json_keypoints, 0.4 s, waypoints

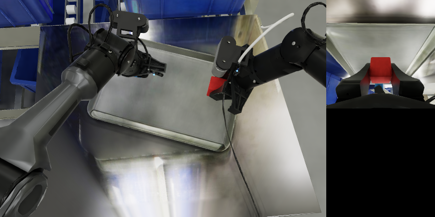R 399 -133 77, 18 48 -86, -93 36 1, 34. L 480 59 70, 44 -12 -89, 27 96 1, 36. Camera 99 24 653, 41 -4 -91, -9 -100 0
{"right": {"points": [377.1, -190.8, 180.1, 423.8, -142.5, 77.1, 373.3, -123.0, 77.5]}, "left": {"points": [427.0, 73.4, 176.5, 488.1, 86.5, 70.2, 472.6, 32.2, 69.6]}}

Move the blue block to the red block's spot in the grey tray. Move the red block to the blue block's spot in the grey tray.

{"right": {"points": [380.2, -192.7, 187.5, 425.3, -143.3, 84.9, 379.9, -125.4, 85.1]}, "left": {"points": [425.8, 72.9, 189.7, 487.8, 81.9, 84.2, 473.9, 32.4, 84.3]}}
